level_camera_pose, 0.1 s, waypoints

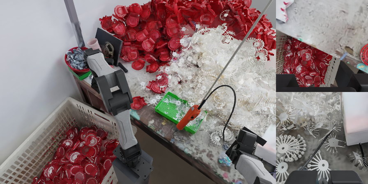R 451 838 297, 50 74 45, 69 -2 -73, 0. L -190 745 596, 6 97 22, 97 -1 -22, 33. Camera 1302, 0 78 63, 100 0 0
R613710324550574545569498427000 L452686399506597522597499478033

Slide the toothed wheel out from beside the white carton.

R611705324549571550570502429000 L452686399507597522598498479034
